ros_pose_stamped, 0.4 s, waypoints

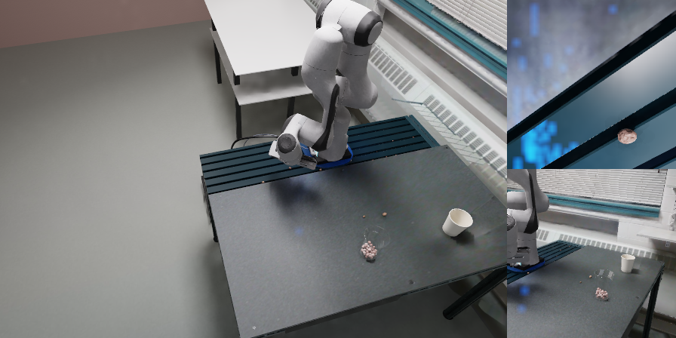R 77 -214 95, -41 33 -85, -63 -78 0, 30. Camera 973 -642 1151, -64 17 -75, 26 96 0
pose: {position: {x: 0.0766, y: -0.2144, z: 0.0950}, orientation: {x: -0.907, y: 0.322, z: 0.256, w: 0.090}}
gripper: {position: 0.0298}

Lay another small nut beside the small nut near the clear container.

pose: {position: {x: 0.0512, y: -0.2208, z: 0.0964}, orientation: {x: -0.905, y: 0.325, z: 0.259, w: 0.093}}
gripper: {position: 0.0297}
